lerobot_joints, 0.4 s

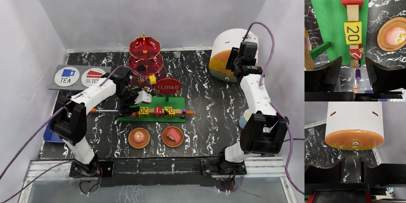R joints -6 85 73 -20 10 6, 427 -384 228, 81 -28 -52, -32 -95 1, 40. L joints -26 98 72 -54 22 65, 281 124 80, -2 -40 -92, -100 6 -1, 64. Camera -189 3 940, 51 1 -86, -1 -100 -2
{"right_j1.pos": -6.3, "right_j2.pos": 84.6, "right_j3.pos": 72.6, "right_j4.pos": -20.0, "right_j5.pos": 9.8, "right_j6.pos": 5.7, "right_grip.pos": 42, "left_j1.pos": -26.2, "left_j2.pos": 98.2, "left_j3.pos": 72.4, "left_j4.pos": -53.9, "left_j5.pos": 22.0, "left_j6.pos": 64.8, "left_grip.pos": 67}

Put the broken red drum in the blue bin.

{"right_j1.pos": -6.3, "right_j2.pos": 84.6, "right_j3.pos": 72.6, "right_j4.pos": -20.0, "right_j5.pos": 9.8, "right_j6.pos": 5.7, "right_grip.pos": 42, "left_j1.pos": -26.8, "left_j2.pos": 100.2, "left_j3.pos": 67.6, "left_j4.pos": -47.8, "left_j5.pos": 21.6, "left_j6.pos": 62.3, "left_grip.pos": 68}
